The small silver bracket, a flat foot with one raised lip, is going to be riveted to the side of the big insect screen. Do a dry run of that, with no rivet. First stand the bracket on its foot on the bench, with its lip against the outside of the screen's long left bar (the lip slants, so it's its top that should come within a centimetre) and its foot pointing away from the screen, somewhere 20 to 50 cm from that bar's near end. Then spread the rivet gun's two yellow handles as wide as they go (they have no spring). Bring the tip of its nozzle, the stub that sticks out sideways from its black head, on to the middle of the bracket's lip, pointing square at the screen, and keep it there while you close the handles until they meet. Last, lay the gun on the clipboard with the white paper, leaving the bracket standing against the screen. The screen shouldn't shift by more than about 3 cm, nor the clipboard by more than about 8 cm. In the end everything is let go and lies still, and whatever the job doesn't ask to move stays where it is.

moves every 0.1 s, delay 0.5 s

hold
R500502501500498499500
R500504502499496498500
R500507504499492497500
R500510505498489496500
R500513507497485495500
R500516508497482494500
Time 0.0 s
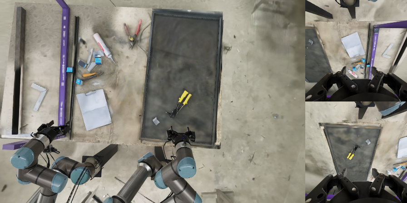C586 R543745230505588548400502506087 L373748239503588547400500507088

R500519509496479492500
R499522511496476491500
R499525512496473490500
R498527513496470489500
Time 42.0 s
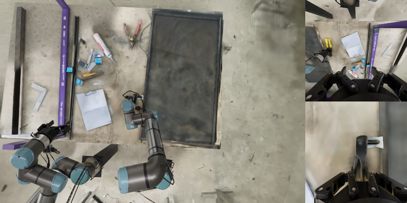C586 R464850262500600499599500488040 L373748239503588547400500507088

R504499499500500500492
R503499499500500500492
R503499499
R502499499500500500475
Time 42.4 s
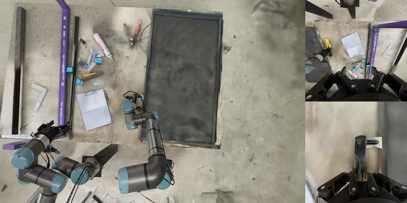C586 R465850262500600500599500488031 L373748239503588547400500507088

R501499499500500500477
R501500499500500500477
R500500499500500500477
R500500499500500500482
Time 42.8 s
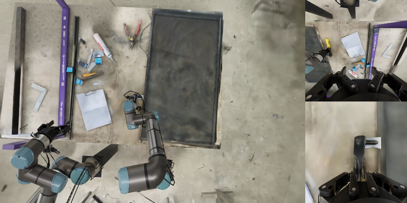C586 R466850262500600500599500488024 L373748239503588547400500507088

R500500500500500500482
R500500500500500500482
hold
hold
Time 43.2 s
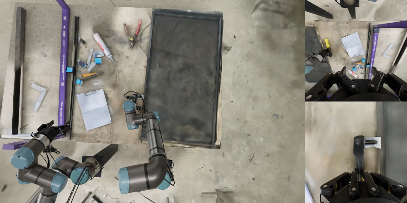C586 R466850262500600500599500488019 L373748239503588547400500507088

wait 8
R500485500
R500471500
R495458500
R491449500
R485458500
R480469499501499500490
R477480499501498500490
R476488499
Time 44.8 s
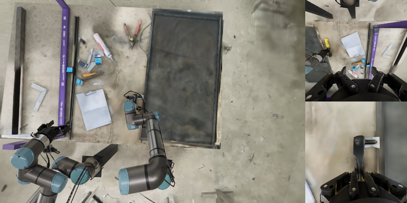C586 R466847262500600499599500488019 L373748239503588547400500507088

R475492499500497500490
R475495499
R475496499
R477498499500498500490
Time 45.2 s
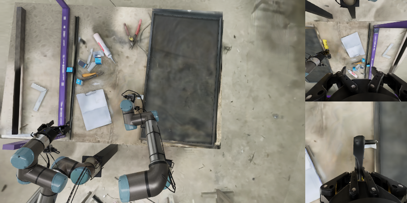C586 R463837262500600499599500488019 L373748239503588547400500507088

R477498499
R477499499500498500490
R476500499
R475500499500498500490
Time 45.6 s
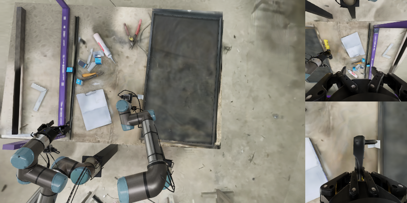C586 R457835262500600500599500490019 L373748239503588547400500507088

R474500499
R474500499500498500490
R474501499500497500490
R476501499
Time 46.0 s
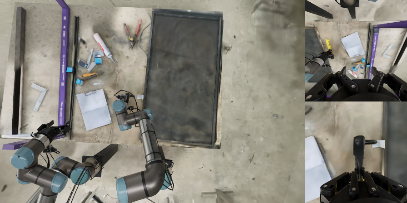C586 R452835261500600499600500491019 L373748239503588547400500507088

R476501499
R476501499501498500490
R476500499
R475500499501498500490
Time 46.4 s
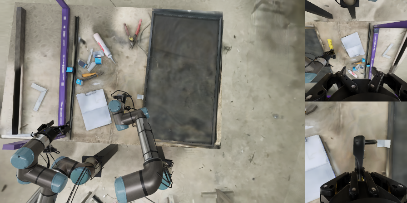C586 R446835261500600499600500493019 L373748239503588547400500507088

R475500499
R474500499500498500490
R474501499
R476501499500498500490
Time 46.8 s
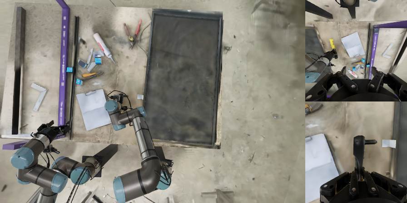C586 R440835261500600499600500495019 L373748239503588547400500507088

R476501499
R476500499500498500490
R475500499500498500490
R475500498500497500490
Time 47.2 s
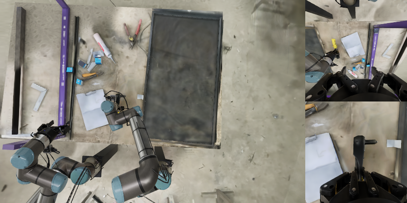C586 R435835261500600500600500496019 L373748239503588547400500507088

R474501498
R474501498
R474501499500498501490
R476501499
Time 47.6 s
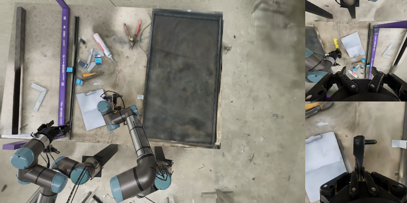C586 R429835261500600500600500498019 L373748239503588547400500507088

R476500499500498501490
R476500499
R475500498500498500490
R475500498
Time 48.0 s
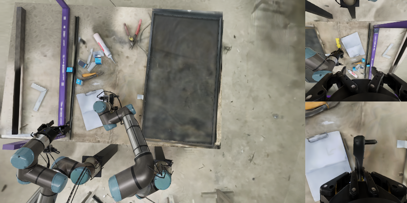C586 R423835260501600500600499500019 L373748239503588547400500507088

R474501498500498500490
R474501498
R474501499500497500490
R476501499
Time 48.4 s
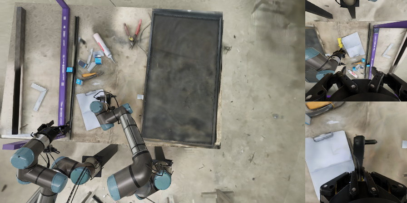C586 R417836260500600500600500501019 L373748239503588547400500507088

R476500499
R476500499
R475500499500498500490
R475501498
